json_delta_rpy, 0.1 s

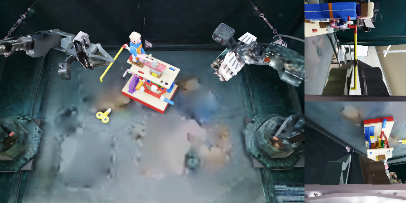R 193 -235 231, 40 48 -78, -78 62 -1, 17. L 185 100 261, -48 -88 2, -2 3 100, 4. Camera -313 -21 961, 45 -1 -89, -1 -100 1

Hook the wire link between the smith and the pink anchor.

{"left": {"position": {"x": -0.2, "y": -0.1, "z": -5.7}, "rotation": {"roll": -1.9, "pitch": -3.5, "yaw": 0.1}, "grip": 0.00}}
